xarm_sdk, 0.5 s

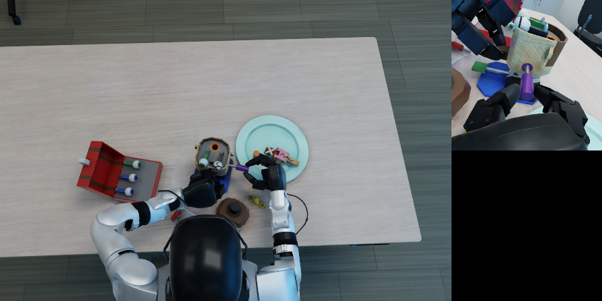R 321 -107 86, 31 89 -33, 93 -22 30, 16, tips -8 71 128, -9 94 128, -47 40 57. L 295 9 80, 77 -17 -61, -21 -98 1, 23, tips 3 68 122, 2 99 128, 45 46 56. Camera 28 -32 1064, 34 -1 -94, -1 -100 1
right.set_servo_cartesian([320.8, -106.7, 86.3, 137.8, -63.9, 115.9])
right.set_gripper_position(144)
right.move_thumb(-8.4, 71.3, 128.4)
right.move_index(-8.9, 93.9, 127.6)
right.move_middle(-47.2, 40.4, 57.1)
left.set_servo_cartesian([295.3, 8.8, 79.6, 178.9, -52.3, -11.4])
left.set_gripper_position(204)
left.move_thumb(2.6, 68.5, 122.4)
left.move_index(2.4, 99.4, 128.2)
left.move_middle(45.0, 46.3, 56.4)

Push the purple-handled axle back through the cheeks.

right.set_servo_cartesian([324.8, -88.5, 88.4, 137.8, -63.7, 116.9])
right.set_gripper_position(0)
right.move_thumb(-8.4, 71.4, 128.4)
right.move_index(-8.9, 94.0, 127.6)
left.set_servo_cartesian([295.5, 9.4, 79.6, 179.1, -52.3, -11.4])
left.set_gripper_position(0)
left.move_thumb(2.5, 68.6, 122.3)
left.move_index(2.4, 99.5, 128.2)
